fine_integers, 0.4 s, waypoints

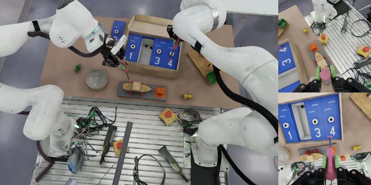R 360 -171 321, 1 7 -100, -17 -98 -7, 19. L 221 68 315, -23 -59 -77, -90 42 -6, 19. Camera -248 -25 1162, 37 1 -93, 8 -100 1
36016,-17090,32112,-30589,2565,-132,1874,22141,6765,31457,13428,-21572,5456,1868

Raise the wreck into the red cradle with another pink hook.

46745,-28370,31486,-31186,3905,-102,27,22139,6763,31460,13437,-21578,5450,34
